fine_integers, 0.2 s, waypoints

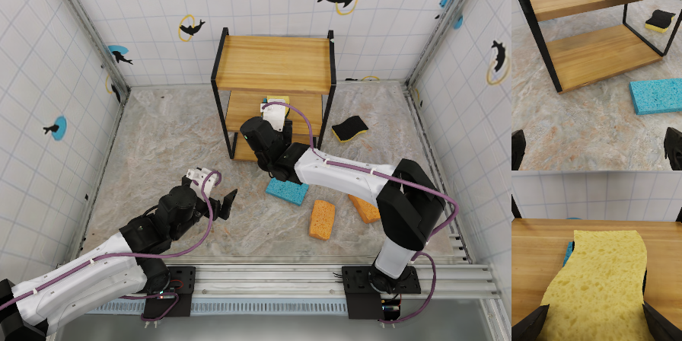R 396 -22 218, 94 -7 -34, -7 -100 1, 55. L 218 128 168, 78 -44 -44, -49 -87 0, 96. Camera -121 2 845, 49 4 -87, 0 -100 -4
39627,-2156,21830,25312,-842,17702,5477,21806,12792,16819,23734,-6293,14862,9571

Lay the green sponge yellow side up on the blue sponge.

39722,-1694,21416,25547,-493,17855,1510,21797,12803,16790,23755,-6304,14845,9575
